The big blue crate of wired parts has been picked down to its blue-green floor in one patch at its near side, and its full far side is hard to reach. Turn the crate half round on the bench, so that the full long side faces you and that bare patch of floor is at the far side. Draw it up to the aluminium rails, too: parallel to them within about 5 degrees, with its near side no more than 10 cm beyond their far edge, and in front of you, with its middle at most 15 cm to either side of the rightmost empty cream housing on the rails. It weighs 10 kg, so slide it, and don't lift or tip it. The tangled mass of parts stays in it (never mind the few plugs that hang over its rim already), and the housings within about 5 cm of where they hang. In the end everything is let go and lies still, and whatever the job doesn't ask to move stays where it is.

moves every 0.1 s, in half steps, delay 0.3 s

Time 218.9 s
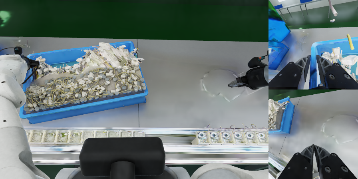C557 R611662362461586532591531526000e618595267 L363692416476567570597514520016e412608311

L629500537501516484500
L678504550500520478500e534464522
L639498538501518480500
L680502548500524476500e531468520
L662494547502524478500e527472516
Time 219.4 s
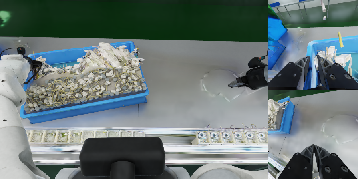C557 R611662362461586532591531526000e618595267 L363692415476568570597514520017e412607312

L643496538503518480500
L686500547500524474500e531466520
L666496548502524476500e527476516
L666496548504524478500e529474518
L639494536503518482500
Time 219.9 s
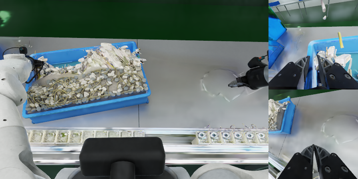C557 R611662362461586532591531526000e618595267 L367693416478569569597512519016e413606312

L677496544502522478500e531460520
L658492545505522480500e527474516
L660492547505522480500e527472516
L641492536501518482500
L680492546502522476500e533464520
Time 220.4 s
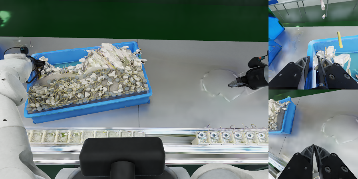C557 R611662362461586532591531526000e618595267 L369694416480570569598510518016e413607312

L660486547504522478500e527472516
L643490538503520480500
L686490547502524478500e533464520
L664484549504524478500e529474516
L666486548504524478500e529474516
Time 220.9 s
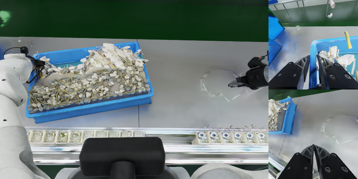C557 R611662362461586532591531526000e618595267 L372694416480571568598511518018e413607312

L639488536503518484500
L678486546505524480500e531462518
L660482547505524480500e527472514
L660482547505522480500e527472514
L676482546505524480500e531460518
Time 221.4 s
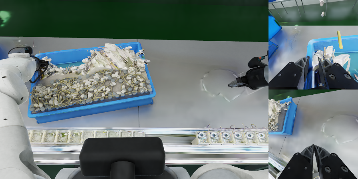C557 R611662362461586532591531526000e618595267 L374695416481571568598510518017e414605313

L664480547507522479500e527464516
L662474549507522479500e527466516
L645480540505520480500
L686476549504524478500e533458518
L668476550506524477500e529470516
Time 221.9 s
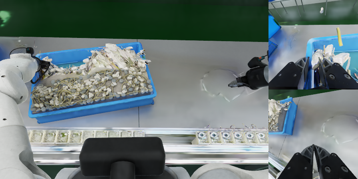C557 R611662362461586532591531526000e618595267 L374696416481571567598510518017e414605313

L666474552508524477500e529472516
L682476551507524479500e533462518
L664474551507524479500e529472516
L649480542505520480500
L694474553506526475500e535462518
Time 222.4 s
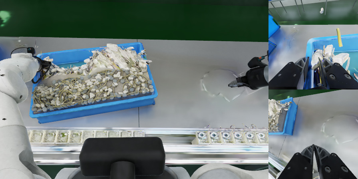C557 R611662362461586532591531526000e618595267 L377696416481572567598510517017e414604313

L688476551504524478500e535464518
L672476552506524477500e531472516
L641480540507520481500
L684476549506524477500e533464518
L666476548506524477500e529474514
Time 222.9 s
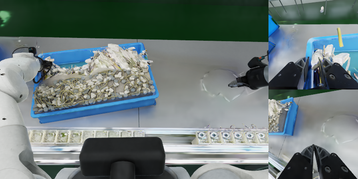C557 R611662362461586532591531526000e618595267 L376696416481572567598509518018e415604313

L666474550507524479500e529474514
L639480536505518484500
L680474546505524480500e531462516
L660474547507524479500e527472514
L643478538505520482500
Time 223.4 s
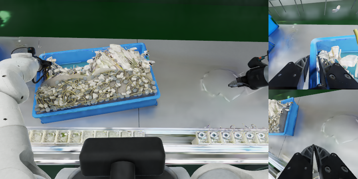C557 R611662362461586532591531526000e618595267 L380696417483572567598508517017e415604313

L684474549506524477500e533466516
L668474546506524477500e529472514
L651478537505520482500
L694474547504524478500e537464517
L676474548506524477500e531474514
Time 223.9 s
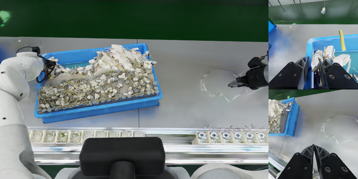C557 R611662362461586532591531526000e618595267 L380696417483573566598508516018e416602314

L674472548508524477500e531474514
L688474547507524479500e535466516
L672474546506524477500e531474514
L643478536505520482500
L682474545507524479500e533468516
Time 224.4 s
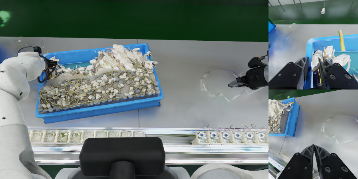C557 R611662362461586532591531526000e618595267 L385696417483573566598508516017e416601314

L637480536505520482500
L682474545506524477500e533472514
L647478536505520480500
L689472543506526475500e533468514
L677472544506524477500e529474512
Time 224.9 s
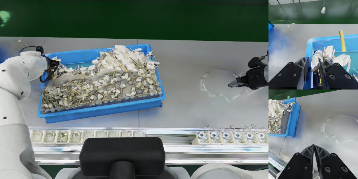C557 R611662362461586532591531526000e618595267 L386696417484574566598508515017e417601314

L674472546506524477500e529476512
L688472545506524477500e533468514
L675472542506524477500e531472512
L676472544506524477500e531474512
L641476534507520481500
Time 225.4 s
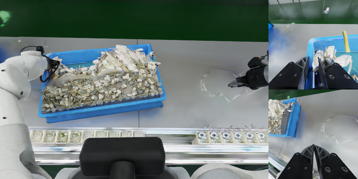C557 R611662362461586532591531526000e618595267 L388696417484574565599507515017e417601314

L683472543507524479500e533470514
L665472543506524477500e527478512
L649476536505520480500
L691472543506526477500e535470514
L673472542506524477500e529476512
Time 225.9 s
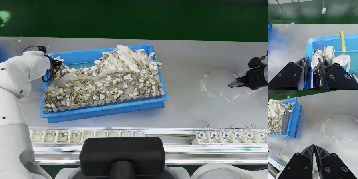C557 R611662362461586532591531526000e618595267 L389696417485574565599507515017e418600315

L674472544506524477500e531476512
L643476532505520484500
L687470541507524479500e531468512
L500500500500500500500
L500500500
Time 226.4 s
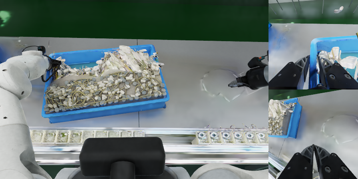C557 R611662362461586532591531526000e618595267 L391696418486574565599506514017e418601315

L494500500
L496500500
L496500500
L496500500
L493484517502498500500
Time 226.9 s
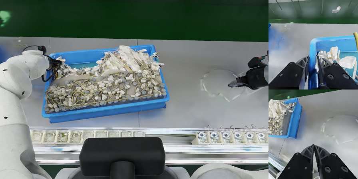C557 R611662362461586532591531526000e618595267 L391696418487575565599506514014e418601315

L494466532504500498500
L508470532506502496500
L525484520506504494500
L531500508502504494500
L532502506501504492500
L537502507501506492500
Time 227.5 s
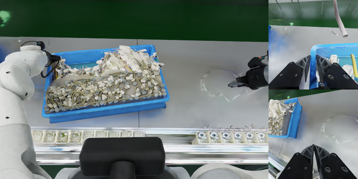C557 R611662362461586532591531526000e618595267 L391692422488574566599504514014e419602315

L549502509501506490500
L561504512499508490500
L563504512499508492500
L573504515499510490500
L585506516499510488500
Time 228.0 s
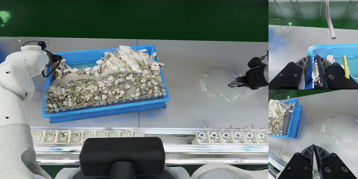C557 R611662362461586532591531526000e618595267 L393692422490574567599501513016e419602315

L591504518499512488500
L616506522499514484500e523504510
L614506522499514486500
L634508525497516482500e529504512
L628506523497516482500
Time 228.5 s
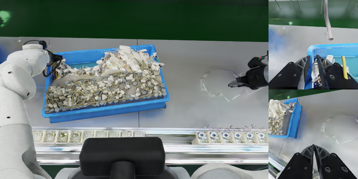C557 R611662362461586532591531526000e618595267 L394692423489575565599503513018e420603316

L624506519499514482500
L609506514499514486500
L623506513499514484500e527496510
L611504512499514484500
L611506514497514484500
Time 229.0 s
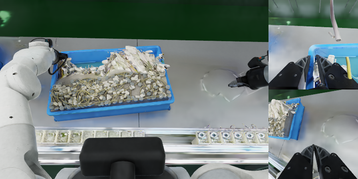C557 R611662362461586532591531526000e618595267 L401693425491576564599503511016e422605317

L635506515497516480500e529496510
L644504518499518480500e529494510
L648502518499518480500e531492512
L629502515499516484500
L678502524499522480500e541490515
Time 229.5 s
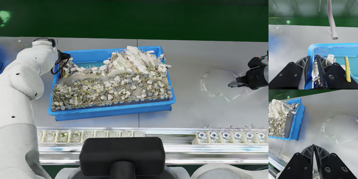C557 R611662362461586532591531526000e618595267 L403693425490577563599503511016e424605317

L627500515501516482500
L678502520500522478500e535486514
L658498519500520478500e529488510
L641498516499516484500
L688498521500522478500e541480515
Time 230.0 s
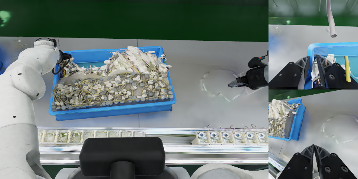C557 R611662362461586532591531526000e618595267 L404694425491577563599503511016e424606318

L668494518500522478500e531484512
L647494516499518482500
L694494520501522480500e541476513
L676492520502522476500e533482512
L647492514501518480500
